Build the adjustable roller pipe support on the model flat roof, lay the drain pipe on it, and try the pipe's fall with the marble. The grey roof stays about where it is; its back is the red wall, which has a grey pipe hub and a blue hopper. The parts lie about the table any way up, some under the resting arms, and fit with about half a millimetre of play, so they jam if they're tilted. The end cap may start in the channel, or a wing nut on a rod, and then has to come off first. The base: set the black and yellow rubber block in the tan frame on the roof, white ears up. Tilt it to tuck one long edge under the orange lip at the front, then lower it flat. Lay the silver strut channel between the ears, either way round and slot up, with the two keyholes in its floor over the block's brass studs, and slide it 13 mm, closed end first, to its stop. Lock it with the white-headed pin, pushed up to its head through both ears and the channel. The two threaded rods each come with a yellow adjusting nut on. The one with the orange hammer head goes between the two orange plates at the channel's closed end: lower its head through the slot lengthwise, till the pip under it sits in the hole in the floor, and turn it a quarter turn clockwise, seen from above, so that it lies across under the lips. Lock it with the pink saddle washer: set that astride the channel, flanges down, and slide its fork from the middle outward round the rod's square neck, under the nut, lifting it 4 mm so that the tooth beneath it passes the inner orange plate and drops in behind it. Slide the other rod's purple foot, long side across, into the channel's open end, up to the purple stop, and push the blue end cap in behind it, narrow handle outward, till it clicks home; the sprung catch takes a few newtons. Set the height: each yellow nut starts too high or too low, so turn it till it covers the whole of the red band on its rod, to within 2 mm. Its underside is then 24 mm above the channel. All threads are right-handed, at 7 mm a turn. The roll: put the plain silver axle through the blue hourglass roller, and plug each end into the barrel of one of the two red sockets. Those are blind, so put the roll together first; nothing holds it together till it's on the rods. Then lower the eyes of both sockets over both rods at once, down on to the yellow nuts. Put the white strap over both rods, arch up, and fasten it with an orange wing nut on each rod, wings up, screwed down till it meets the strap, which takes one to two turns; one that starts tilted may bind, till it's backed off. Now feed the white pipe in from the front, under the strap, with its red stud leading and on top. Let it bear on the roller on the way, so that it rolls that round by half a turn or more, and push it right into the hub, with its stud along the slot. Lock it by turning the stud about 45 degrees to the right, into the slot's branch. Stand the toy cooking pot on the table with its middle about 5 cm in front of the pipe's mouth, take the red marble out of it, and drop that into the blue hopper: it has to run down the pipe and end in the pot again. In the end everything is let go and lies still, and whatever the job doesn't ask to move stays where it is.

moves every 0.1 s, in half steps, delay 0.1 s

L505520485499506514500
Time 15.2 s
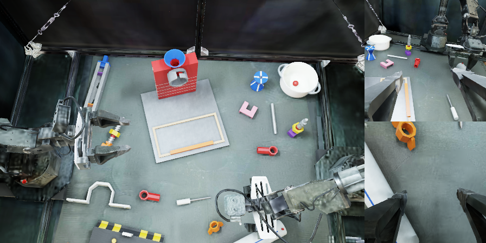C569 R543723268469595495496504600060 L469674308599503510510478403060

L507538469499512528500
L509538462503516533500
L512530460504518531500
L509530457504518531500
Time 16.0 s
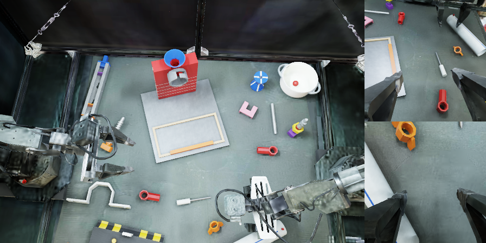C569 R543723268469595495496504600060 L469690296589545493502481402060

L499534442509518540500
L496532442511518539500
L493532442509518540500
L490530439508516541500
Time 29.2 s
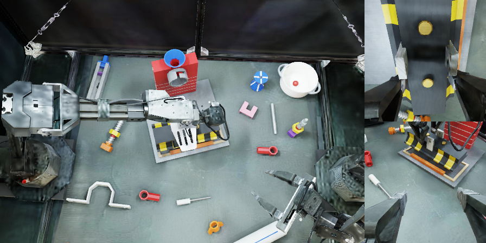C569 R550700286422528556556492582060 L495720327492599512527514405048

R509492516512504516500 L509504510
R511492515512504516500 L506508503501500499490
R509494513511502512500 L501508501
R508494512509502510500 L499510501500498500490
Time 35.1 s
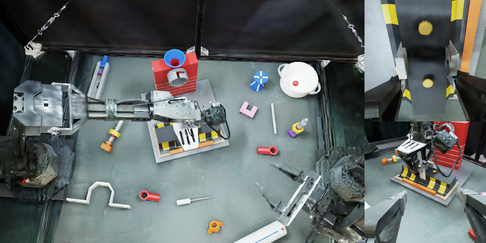C569 R552697290422506562562497578060 L496727328493599512527514405048

L508496500499500490490
L509496498499502493490
L507500496
L507502496500502497490
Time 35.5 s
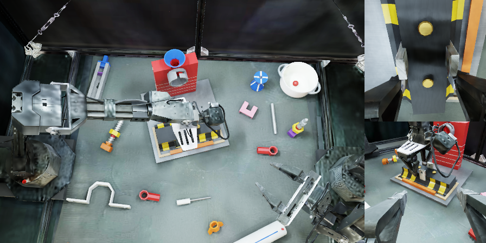C569 R552697290422506562562497578060 L495728328494599512527513405048

L507502496
L507502499
L506502497
L509502498
L506500497
L509502498
L509502498
L506502497
L510500493499502496490
L513498491
L513498488
L514498482
L517498477
L520496474496502496490
L520496474496504496490
L520496471496504496490
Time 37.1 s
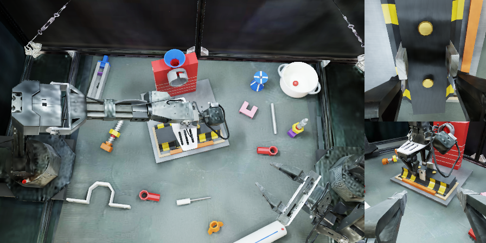C569 R552697290422506562562497578060 L495728328494599511528513405048

L520498471496504496490
L517498474496504496490
L508502476
L508500479497504497490
L508500476
L507500478
L510500478
L507500478
L507500478
L508500476
L507500478
L508500479
L510498478
L507500478
L507500478
L508500476
L504500480
L501502483497502500490
L501504486494502497490
L502506490492502497490
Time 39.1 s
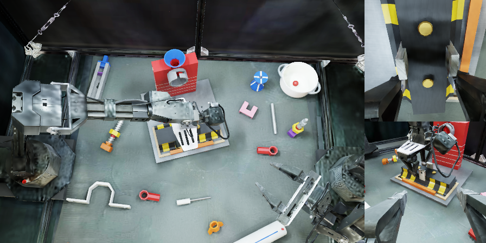C569 R552697290422506562562497578060 L495728328494599511529512405048

L500506492489502497490
L499506493487502495490
L499508493489500497490
L497508494489500497490
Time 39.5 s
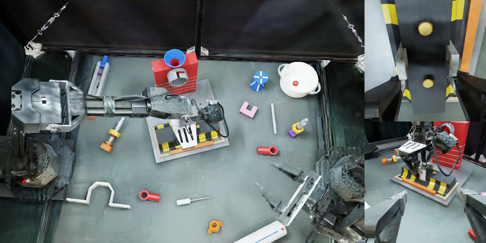C569 R552697290422506562562497578060 L495728328496600505529506404048

L496512493490502498490
L496512493490502498490
L499510490492502500490
L505508487
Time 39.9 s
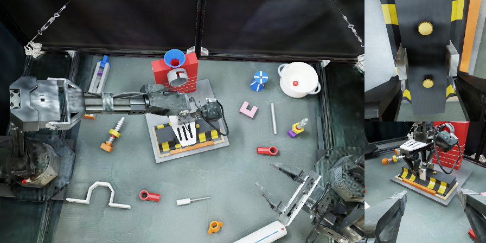C569 R552697290422506562562497578060 L495728328498600502529502404048

L503510489
L505508487
L505510487
L503508489
L503510489
L505508487
L505510487
L504510486
L512500486497504497490
L519490485499504493490
L516486485500504494490
L513484485503504497490
L513476488507504499490
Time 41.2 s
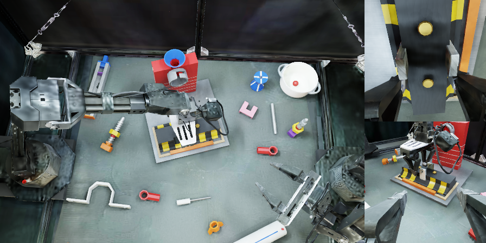C569 R552697290422506562562497578060 L495728328497600502528503404048

L513470491510504499490
L509470498511504498490
L506468503511502498490
L507466505511502498490
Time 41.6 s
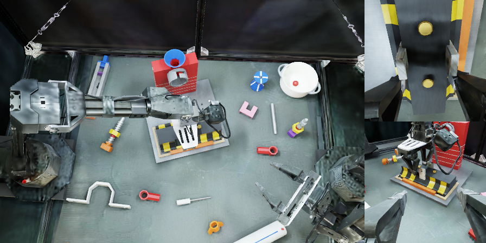C569 R552697290422506562562497578060 L496726327496600507527508404048

L507464507509502498490
L505472506506500497490
L500480506
L497486506501498499490
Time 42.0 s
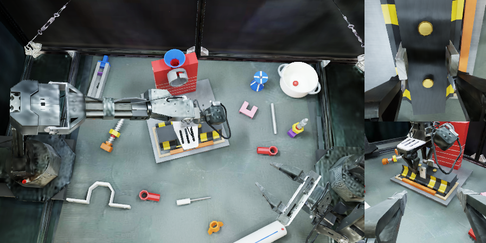C569 R552697290422506562562497578060 L496725328495599511526512404048

L494492505
L493492504
L494490503
L497488503
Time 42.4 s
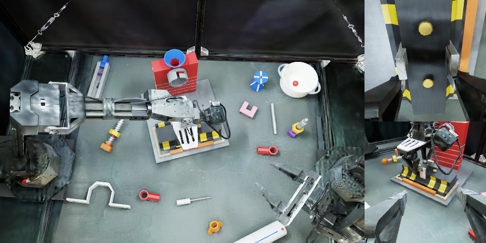C569 R552697290422506562562497578060 L496726328495599511526512404048

L496488501
L497486503
L497486503
L497486503
L499488501
L497494503
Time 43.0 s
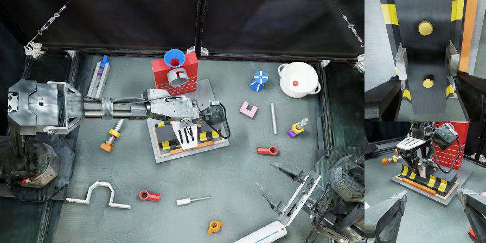C569 R552697290422506562562497578060 L496724328495599511526512404048

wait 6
L504502499
L504504499499500501490
L500510497500500506490
L499516496501500507490
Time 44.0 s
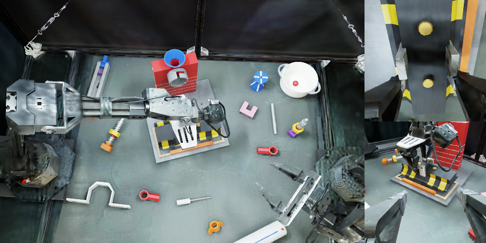C569 R552697290422506562562497578060 L495724329495599511526512404048

L503520497501498507490
L503526497501498507490
L502520496
L502512496
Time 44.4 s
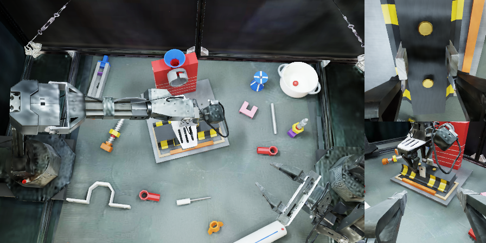C569 R552697290422506562562497578060 L494725329492599512528514405048

L503510494
L503510494
L505508493
L503510494
L506510495
L504510496
L503508497
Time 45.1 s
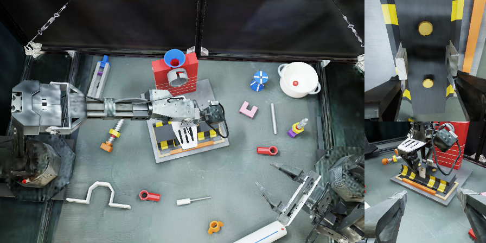C569 R552697290422506562562497578060 L495726329491599512527514405048

L501504499
hold
hold
L503504500
L510504502499500499490
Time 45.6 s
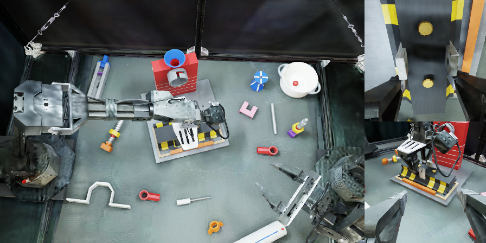C569 R552697290422506562562497578060 L495726328491599512527514405048

L511506501497500497490
L511508501497502494490
L506506500497500494490
L501504499499500493490
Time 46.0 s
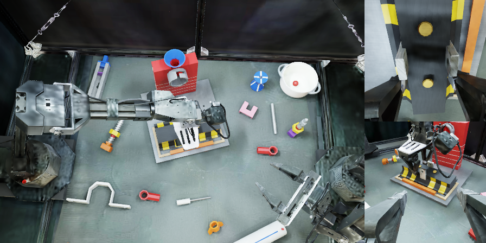C569 R552697290422506562562497578060 L495727329491599512527514405048

L499506496499500493490
L497502497499500493490
L503502494
L509504495
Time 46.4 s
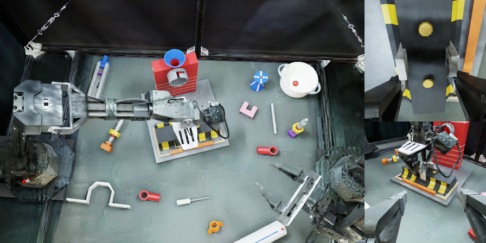C569 R552697290422506562562497578060 L495728329493599512527513405048

L509502495
L506504495
L506504495
L506504495
L507502493
L506504495
L506504495
L506504495
L510502493499502496490
L516500491
L515500487
L512502481
L514502477497502497490
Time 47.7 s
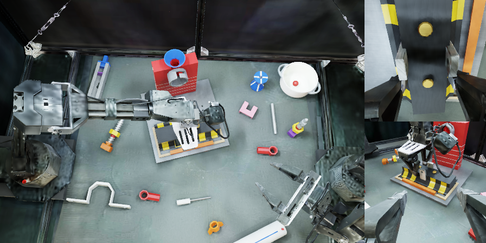C569 R552697290422506562562497578060 L495728329493599512528513405048

L513506469496504498490
L513506472496504498490
L514504471496504498490
L514504468496506498490
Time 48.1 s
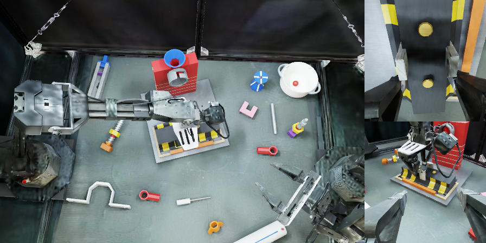C569 R552697290422506562562497578060 L495728328492599511529513405048

L510504472496506498490
L508502474496504496490
L507502475497506497490
L507502475497506497490
L508500474496506496490
L510500475497506497490
L508502474497506497490
L510502475496506496490
L508500474496506496490
L510500475497506497490
L504502478497504497490
L499506482496504498490
L498508483493504498490
L499508487492504497490
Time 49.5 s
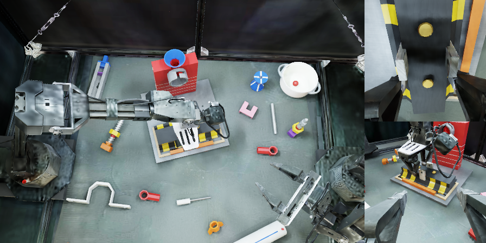C569 R552697290422506562562497578060 L495728328492599510530512405048

L498510489489504497490
L499512490487504495490
L498514491487504495490
L496516490487504498490
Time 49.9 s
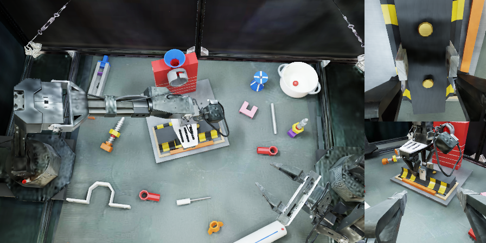C569 R552697290422506562562497578060 L495728328495600505530506405048

L493518490489502499490
L493520490489502499490
L502514487492504500490
L508508485494504497490
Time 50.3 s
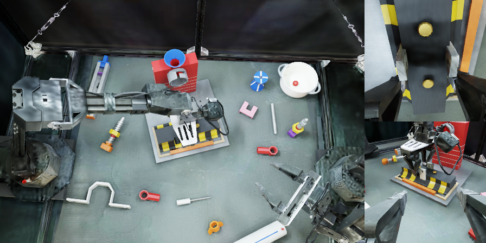C569 R552697290422506562562497578060 L495728328496600502529503404048

L508508485496504498490
L505508485496504498490
L505510485496504498490
L508508485496504498490
L505508485496504498490
L505510485496504498490
L505508485496504498490
L505510485496504498490
L512500484496504496490
L521490481498506491490
L518486481500506494490
L515482481503506497490
L512476484507506499490
L510474491511506498490
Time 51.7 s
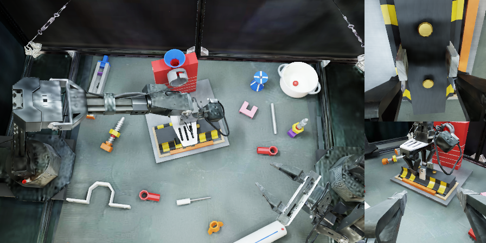C569 R552697290422506562562497578060 L496727328495600503528504404048

L504474499510502499490
L506468503511502498490
L504470504511502498490
L507468507510502496490
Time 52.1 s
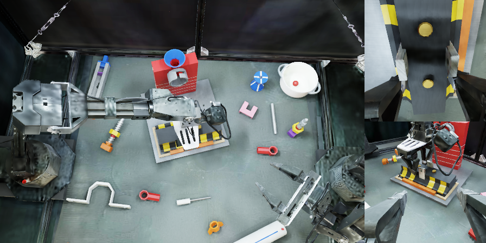C569 R552697290422506562562497578060 L497725327493599510526511404048

L502474509507502496490
L497484508504500499490
L494492505
L493496507500498500490
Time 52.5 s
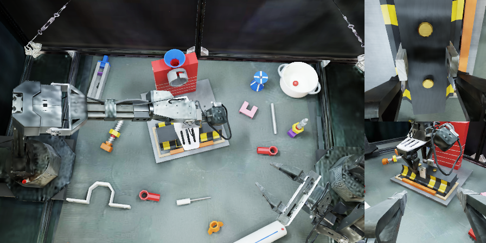C569 R552697290422506562562497578060 L497725328493599513525514404048

L494494505
L493496504
L494494503
L493496501
L493496504
L493496504
L497494503
L497492503
L497494503
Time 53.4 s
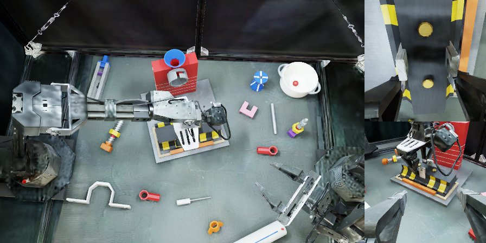C569 R552697290422506562562497578060 L496725328492599513526514404048

L500494503
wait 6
L501502501
L503504503
L500510503500498503490
L499512501498498504490
L497518500497498506490
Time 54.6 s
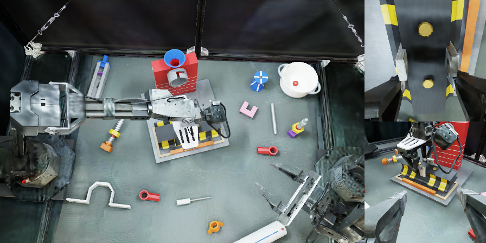C569 R552697290422506562562497578060 L495724329492599512527514405048

L499524499497498506490
L500520497
L499514496
L500512494
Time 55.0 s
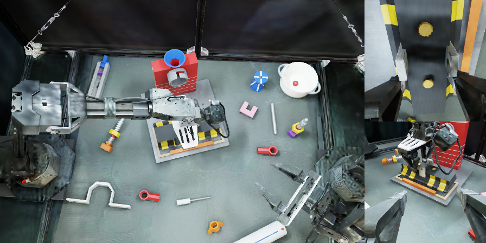C569 R552697290422506562562497578060 L495725329491599511527513405048

L502512496
L502512496
L503512497
L503512497
L503512497
L502512496
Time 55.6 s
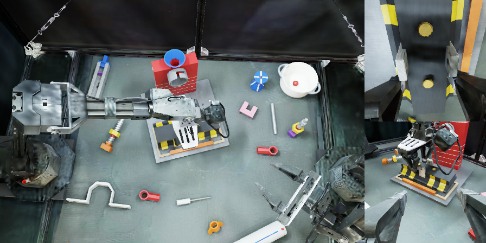C569 R552697290422506562562497578060 L495725329490599511527513405048

L501508499
L501504499
hold
hold
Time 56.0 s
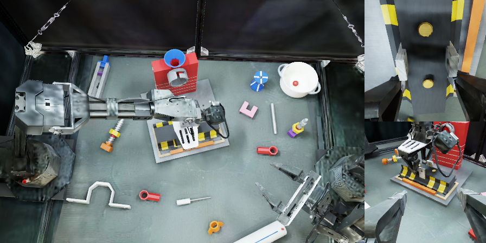C569 R552697290422506562562497578060 L495726328490599511528513405048

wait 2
L504504499
L508504500500502497490
L511506498
L513504499499502496490
L506504497
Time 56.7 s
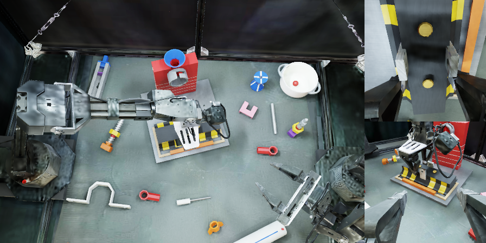C569 R552697290422506562562497578060 L496727329490599511527513405048

L502502496500502494490
L499506493499502493490
L497504494499502493490
L505500493
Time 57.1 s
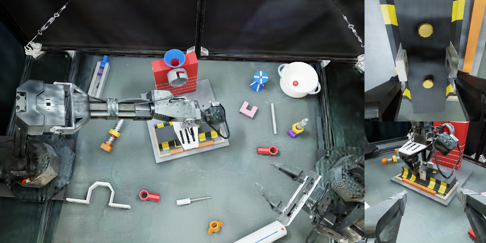C569 R552697290422506562562497578060 L495728329492599511528513405048

L507502493
L509502495
L507500493
L506500495
L506500495
L506502495
L506500495
L507502496
L506502495
L508500490
L508502488499504499490
L508500482
L510500478
L510502472
L511500468496504498490
L512502465
L510502464496504498490
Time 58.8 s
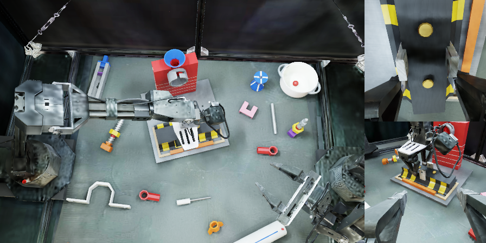C569 R552697290422506562562497578060 L496728328493599510529512405048

L508502474
L505502485
L505500490
L505502490
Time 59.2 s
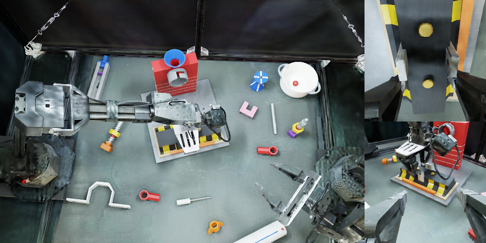C569 R552697290422506562562497578060 L496728326493599509528511405048

L505500490
L502500490
L502502490
L505502490
L502500490
L503500492
L503502492
L502502490
L503500489
L503502492
L502502490
L505502490
L505500490
L502502490
L502502490
L502500490
L500502494499500499490
L494504497
L496504501496500498490
L497506503493500498490
L496506504490500498490
L496508504490498498490
L494510505490500498490
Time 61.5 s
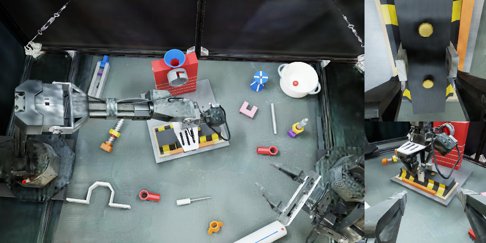C569 R552697290422506562562497578060 L496728326494600505528506404048

L493510507490498498490
L493512504492498500490
L491514505494500500490
L497508503
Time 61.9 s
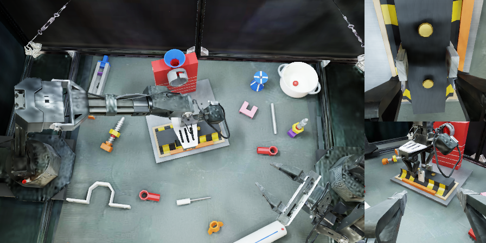C569 R552697290422506562562497578060 L496729326496600500528501404048

L501504499499500499490
hold
hold
L500504500
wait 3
L500504500
L500504500
hold
hold
L500504500500500500514
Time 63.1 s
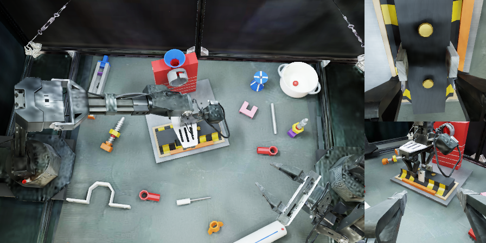C569 R552697290422506562562497578060 L496729326496600499528501404048

L500504500500500500513
L500504500500500500511
L494504503
L496504504
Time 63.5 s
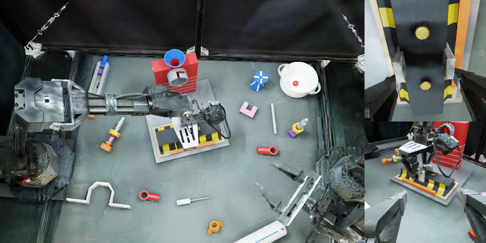C569 R552697290422506562562497578060 L497729326497600499528500404059

L496504504
L496502501
L501452504500500500500
L505402506500500497500
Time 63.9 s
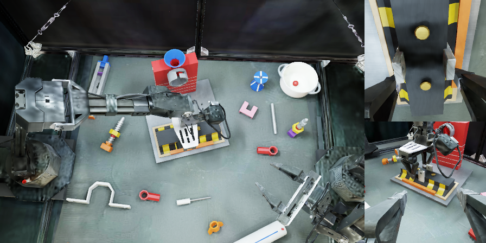C569 R552697290422506562562497578060 L496729326496600499527500404059

L505398514502496493500
L500414521502492490500
L474442534500482492500
L451450544499472493500
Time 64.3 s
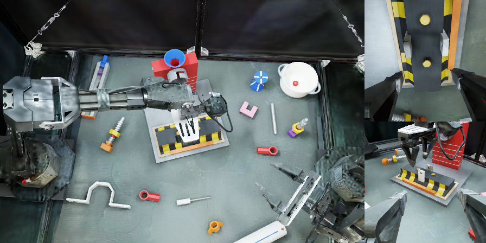C569 R552697290422506562562497578060 L496717328497600499530500404059

L450464537499474496500
L447464537500476494500
L443460533500476494500
L439454537500474492500
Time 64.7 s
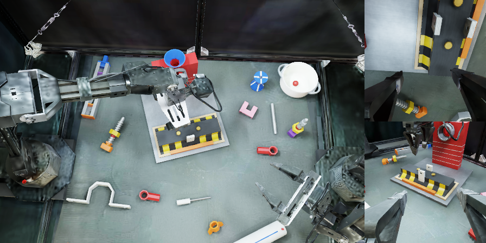C569 R552697290422506562562497578060 L486710335500600499545499411059

L434458541502472490500
L431466543503472492500
L430468542503472492500
L427486539500470494500
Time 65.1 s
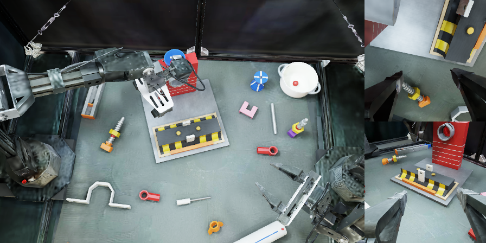C569 R552697290422506562562497578060 L475704342505600501559498419059

L424504539500468497500
L432512532500470500500
L435524529497470503500
L433534528496470504500
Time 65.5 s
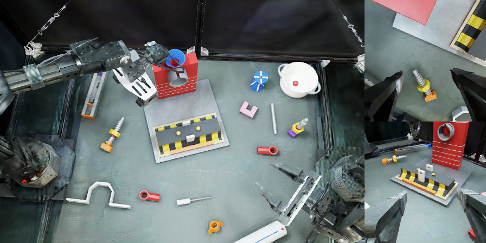C569 R552697290422506562562497578060 L464705347506600502571497430059

L435538527496470504500
L432536524497468503500
L428536519497466503500
L436530515497470503500
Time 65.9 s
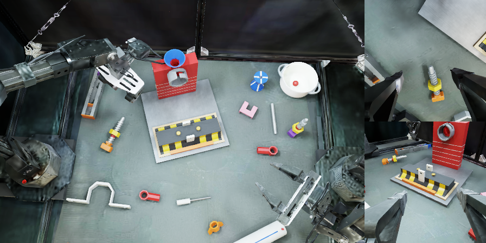C569 R552697290422506562562497578060 L451711352503600500584497446059

L431524514498470504500
L426522510498466504500
L436518510498472504500
L437518511500472503500
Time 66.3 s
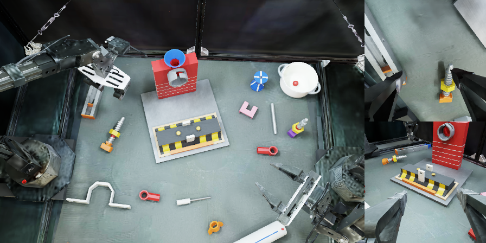C569 R552697290422506562562497578060 L440715354502600500593498463059

L439518507500474503500
L442516507500476500500
L449516506500478500500
L467512503499486501500
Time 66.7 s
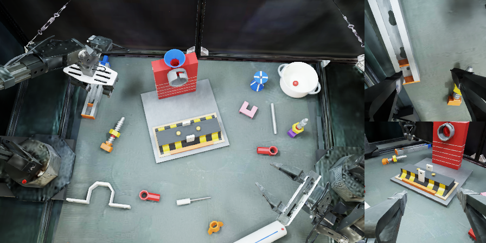C569 R552697290422506562562497578060 L431717355502600501597499476059

L475512499499488501500
L478514496497490503500
L473514497497490503500
L476514497497490503500
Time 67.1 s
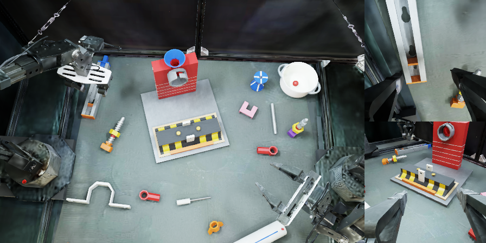C569 R552697290422506562562497578060 L428718356501600500598499481059

L478514496497492503500
L479512498499492501500
L478512496499492501500
L480512496499492501500
